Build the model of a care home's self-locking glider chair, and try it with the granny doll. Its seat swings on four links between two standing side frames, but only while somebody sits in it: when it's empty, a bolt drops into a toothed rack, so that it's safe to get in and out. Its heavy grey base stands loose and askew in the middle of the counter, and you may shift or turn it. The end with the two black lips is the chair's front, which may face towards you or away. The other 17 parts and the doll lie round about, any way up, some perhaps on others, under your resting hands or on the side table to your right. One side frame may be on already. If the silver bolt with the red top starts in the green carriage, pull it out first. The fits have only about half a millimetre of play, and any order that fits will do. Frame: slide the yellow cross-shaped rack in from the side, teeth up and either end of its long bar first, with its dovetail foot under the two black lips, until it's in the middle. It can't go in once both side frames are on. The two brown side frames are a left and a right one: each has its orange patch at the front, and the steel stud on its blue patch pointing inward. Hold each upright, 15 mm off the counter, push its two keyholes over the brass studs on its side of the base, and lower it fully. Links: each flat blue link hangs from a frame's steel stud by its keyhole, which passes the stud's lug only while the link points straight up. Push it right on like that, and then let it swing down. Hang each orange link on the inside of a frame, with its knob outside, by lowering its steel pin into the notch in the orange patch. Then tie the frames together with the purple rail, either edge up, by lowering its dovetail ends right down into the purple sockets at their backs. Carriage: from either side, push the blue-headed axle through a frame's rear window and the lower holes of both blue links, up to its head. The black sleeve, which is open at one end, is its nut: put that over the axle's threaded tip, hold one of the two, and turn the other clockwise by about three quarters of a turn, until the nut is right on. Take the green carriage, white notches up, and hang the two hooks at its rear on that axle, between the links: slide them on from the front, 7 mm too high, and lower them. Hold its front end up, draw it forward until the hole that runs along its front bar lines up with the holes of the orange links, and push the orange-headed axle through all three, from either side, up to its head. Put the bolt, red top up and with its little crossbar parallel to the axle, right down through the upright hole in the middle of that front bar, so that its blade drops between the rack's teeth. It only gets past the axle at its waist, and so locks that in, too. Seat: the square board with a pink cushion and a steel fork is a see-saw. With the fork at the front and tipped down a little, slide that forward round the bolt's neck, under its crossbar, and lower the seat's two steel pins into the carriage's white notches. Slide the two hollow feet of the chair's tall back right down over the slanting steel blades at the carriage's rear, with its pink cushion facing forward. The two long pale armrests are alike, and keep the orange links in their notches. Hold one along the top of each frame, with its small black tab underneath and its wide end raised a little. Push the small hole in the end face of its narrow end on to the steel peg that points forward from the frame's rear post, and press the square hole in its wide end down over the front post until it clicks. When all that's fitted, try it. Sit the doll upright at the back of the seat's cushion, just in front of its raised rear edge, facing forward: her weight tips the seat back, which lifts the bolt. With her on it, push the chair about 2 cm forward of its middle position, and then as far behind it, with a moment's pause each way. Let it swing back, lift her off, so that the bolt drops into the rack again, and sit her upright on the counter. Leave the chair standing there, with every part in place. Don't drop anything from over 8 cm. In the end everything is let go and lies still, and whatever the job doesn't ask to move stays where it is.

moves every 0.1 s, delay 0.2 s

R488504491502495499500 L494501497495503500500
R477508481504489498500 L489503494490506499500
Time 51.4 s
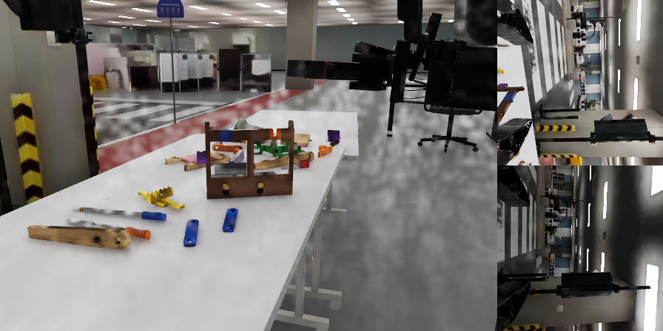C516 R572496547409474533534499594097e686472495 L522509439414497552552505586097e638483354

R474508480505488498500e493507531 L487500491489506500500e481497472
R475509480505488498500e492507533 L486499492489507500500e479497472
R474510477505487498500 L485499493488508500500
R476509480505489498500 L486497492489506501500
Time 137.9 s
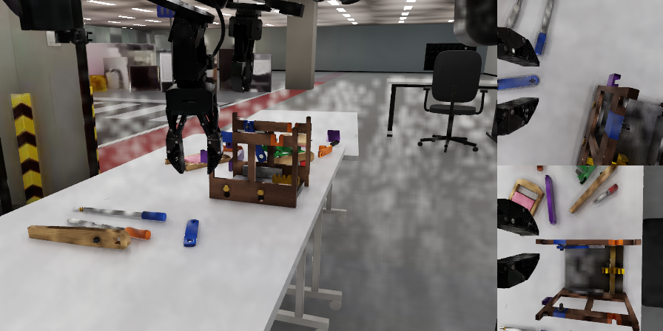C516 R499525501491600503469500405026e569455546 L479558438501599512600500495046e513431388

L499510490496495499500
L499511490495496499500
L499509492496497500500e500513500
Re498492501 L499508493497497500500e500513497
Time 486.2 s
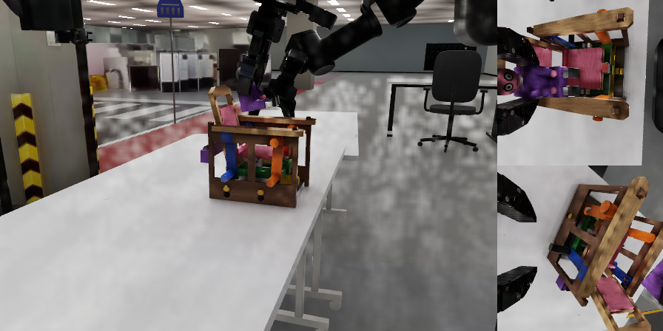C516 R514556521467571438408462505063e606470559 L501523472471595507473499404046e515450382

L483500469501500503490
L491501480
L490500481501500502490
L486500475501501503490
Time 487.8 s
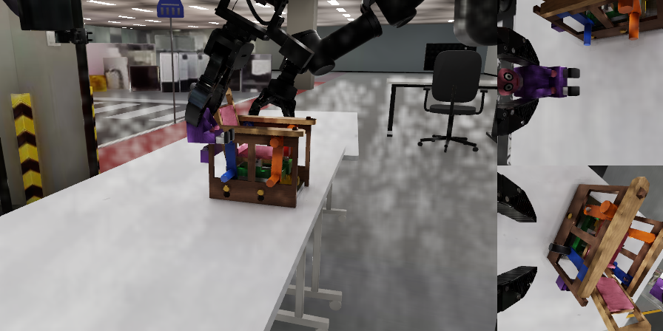C516 R514556521467571438408462505063e606470559 L480534435456589513473501404046e525451348

L501540494
L501526497e503516503
L501526497e504516504
L499532499
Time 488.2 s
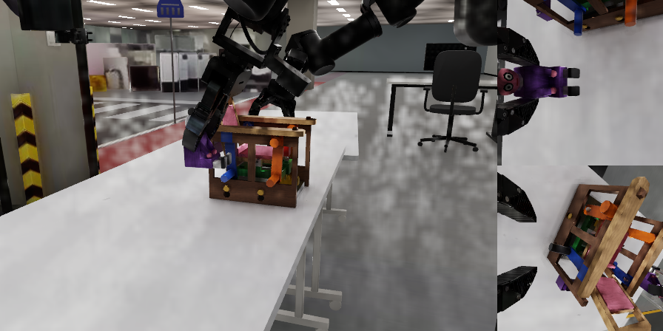C516 R514556521467571438408462505063e606470559 L479545434456589514472501404046e526455349

L501536497500499500490
L501526497
L501521498
L499519499
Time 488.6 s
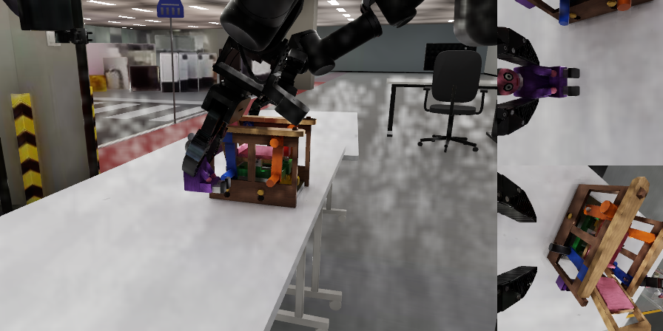C516 R514556521467571438408462505063e606470559 L479556433455588514472501404046e527461351

L501520498
L501517498
L500513499
L500510498
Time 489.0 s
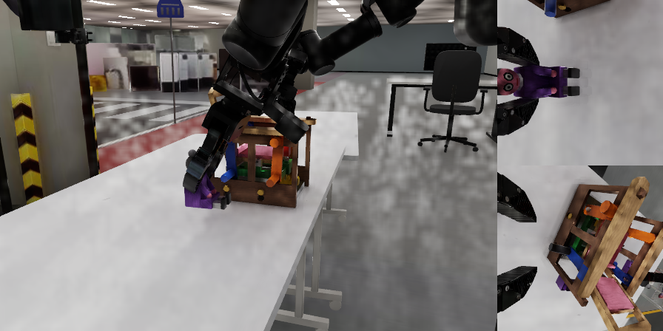C516 R514556521467571438408462505063e606470559 L478563433455588514473501404046e527464352

L501509499
L501509499
L501509500
L500509499
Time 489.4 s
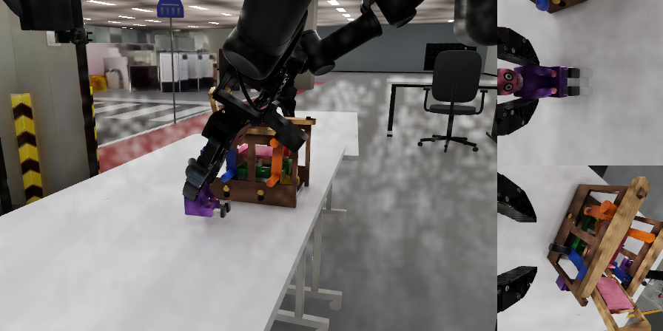C516 R514556521467571438408462505063e606470559 L478567433455588514473501404046e527465353

L500507499
L500504499
hold
hold
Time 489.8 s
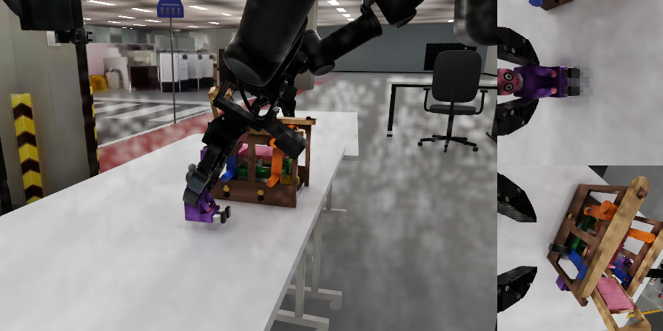C516 R514556521467571438408462505063e606470559 L478569432455588514473501404046e528466354

hold
L501504500
L501507500
L501508500
L500508500
L500507500
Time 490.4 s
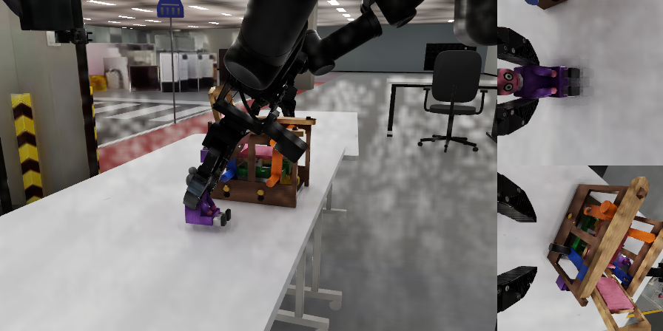C516 R514556521467571438408462505063e606470559 L478571433455588514473501404046e528467355

L500506499
L500500500
L500500500
hold
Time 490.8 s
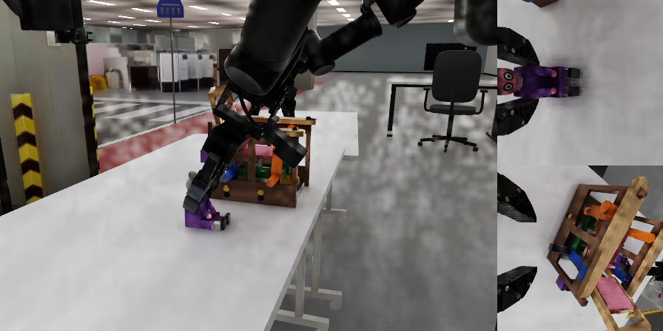C516 R514556521467571438408462505063e606470559 L478573433455588514473501404046e528468356

hold
L501501499500500500524
L501501499500500500524
L500500500500500500521
L500500500500500500509
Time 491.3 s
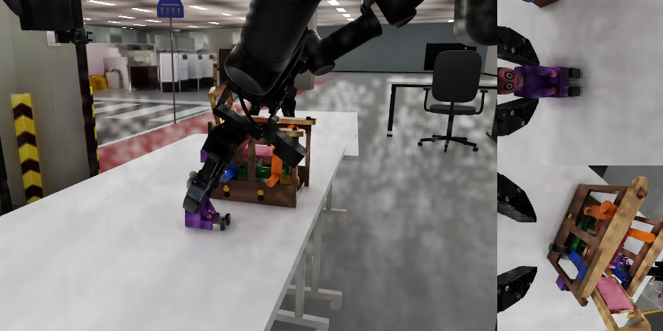C516 R514556521467571438408462505063e606470559 L478573433455588514473501404053e528468356

hold
hold
hold
hold
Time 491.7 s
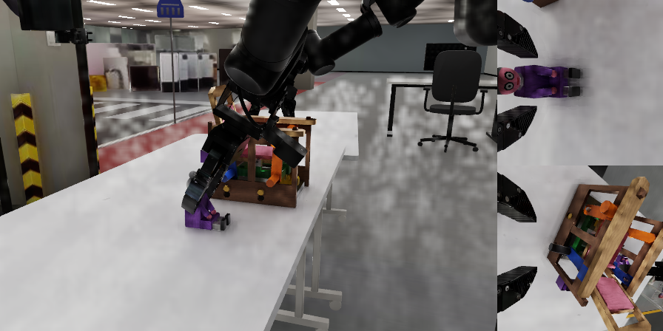C516 R514556521467571438408462505063e606470559 L478573433455588514473501404068e528468355

L505491499
L510482497
L514470497
L517463497
L518461498
L519462498
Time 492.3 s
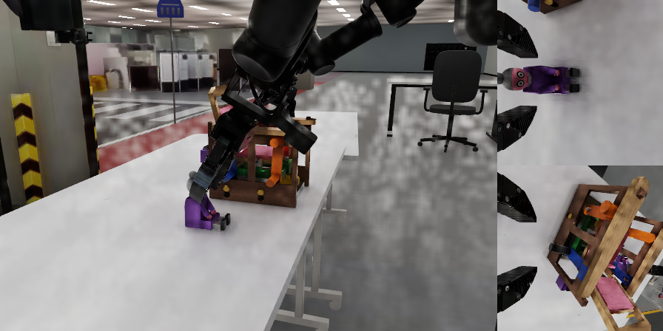C516 R514556521467571438408462505063e606470559 L483565431455588513473500404068e529465351

L511476500
L503491502
hold
hold
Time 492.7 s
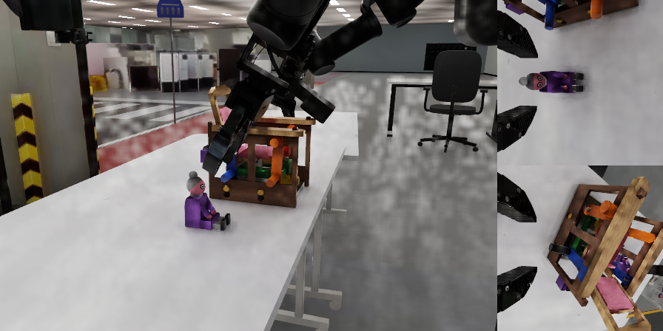C516 R514556521467571438408462505063e606470559 L488553430455588514473501404068e530460344

hold
hold
hold
hold
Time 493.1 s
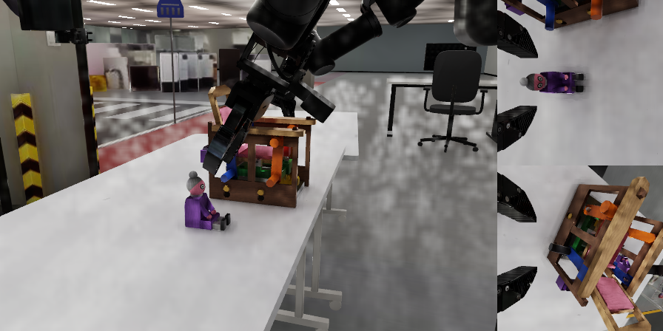C516 R514556521467571438408462505063e606470559 L488553430455588514473501404068e530460344

hold
hold
hold
hold
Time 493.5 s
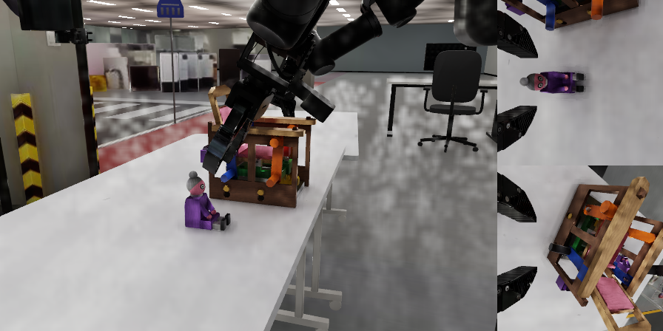C516 R514556521467571438408462505063e606470559 L488553430455588514473501404068e530460344

hold
hold
hold
hold
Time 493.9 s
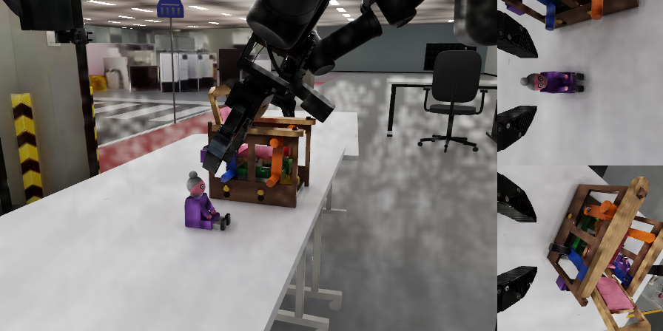C516 R514556521467571438408462505063e606470559 L488553430455588514473501404068e530460344

done
